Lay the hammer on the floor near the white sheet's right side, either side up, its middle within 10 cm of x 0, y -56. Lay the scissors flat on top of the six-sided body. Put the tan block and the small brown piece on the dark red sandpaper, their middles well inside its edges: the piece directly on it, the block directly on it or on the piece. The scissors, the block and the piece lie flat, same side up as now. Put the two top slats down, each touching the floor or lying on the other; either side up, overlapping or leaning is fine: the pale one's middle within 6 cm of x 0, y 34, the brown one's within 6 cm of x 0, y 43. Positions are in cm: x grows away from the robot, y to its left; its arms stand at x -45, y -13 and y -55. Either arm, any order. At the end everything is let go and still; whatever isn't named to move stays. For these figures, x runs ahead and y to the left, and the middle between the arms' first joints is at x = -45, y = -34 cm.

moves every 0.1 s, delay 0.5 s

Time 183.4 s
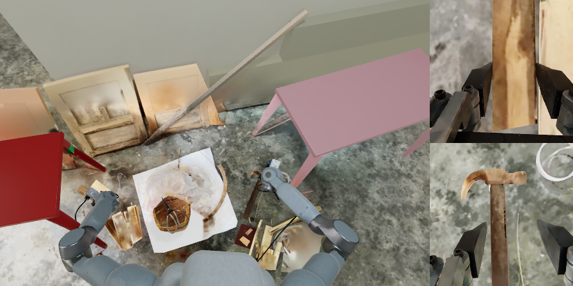C565 R573854360510596525592501460051e614755267 L331883339448582525546502589040e382754259

L497499500
L498499500
hold
hold
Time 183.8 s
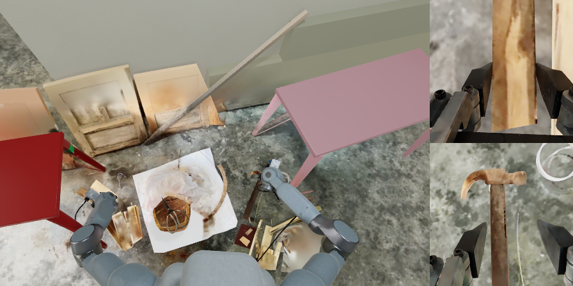C565 R573854360510596525592501460051e614755267 L329889339448582524545502589040e387759262

hold
L500500501500501501516
L500500501500501500516
L501500501500500500513
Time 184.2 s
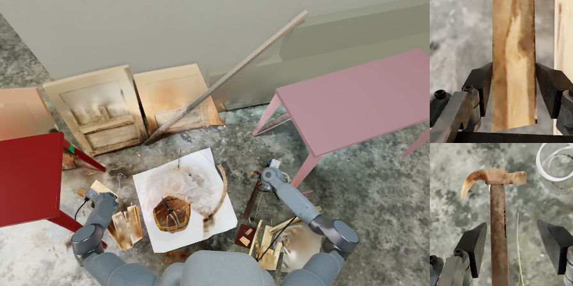C565 R573854360510596525592501460051e614755267 L328889339448582524545502590040e388760263

hold
hold
hold
hold
L501491500
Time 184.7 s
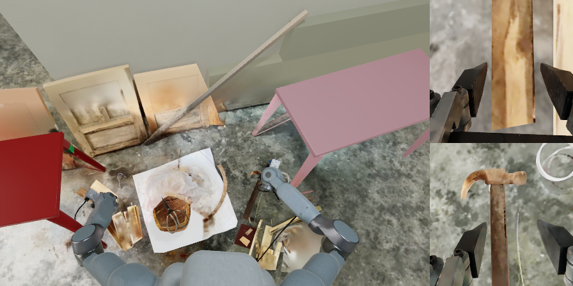C565 R573854360510596525592501460051e614755267 L328889339448582524545502589053e388759263

L501482500
L505466502501500501500
L513455503501499502500
L520461507502500502500
L524473509503500502500
L516488505
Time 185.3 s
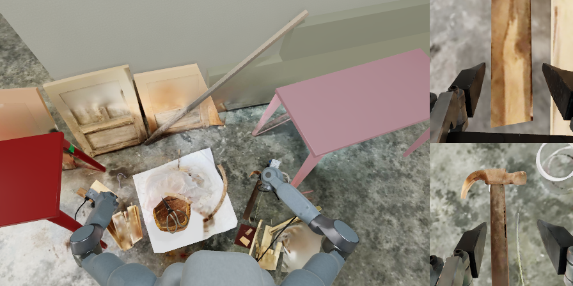C565 R573854360510596525592501460051e614755267 L328886339447581524545503589055e386757262

L507496503
hold
L498499500
hold
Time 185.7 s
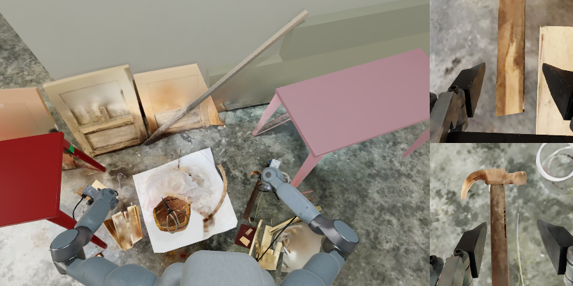C565 R573854360510596525592501460051e614755267 L331871339443579524543503590055e377748256

hold
hold
hold
hold
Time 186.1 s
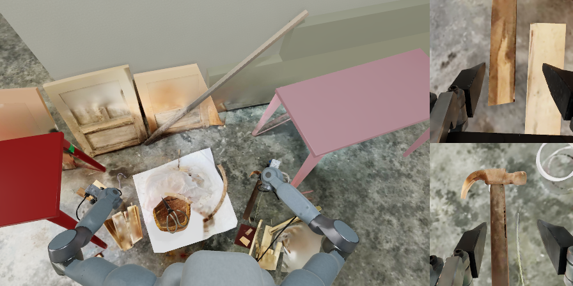C565 R573854360510596525592501460051e614755267 L334869340443578525543503590055e376747256

hold
hold
hold
hold
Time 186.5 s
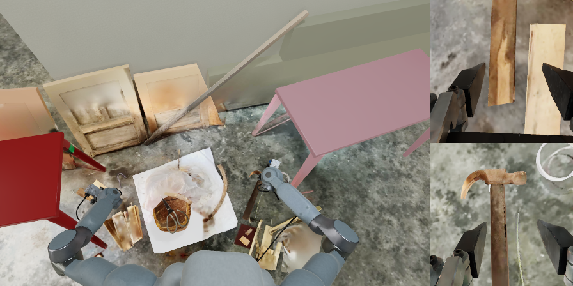C565 R573854360510596525592501460051e614755267 L334869340443578525543503590055e376747256

hold
hold
hold
hold
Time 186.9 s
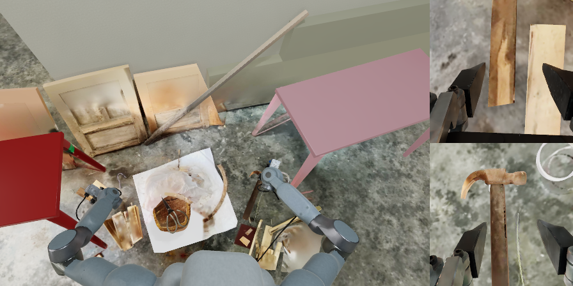C565 R573854360510596525592501460051e614755267 L334869340443578525543503590055e376747256

done
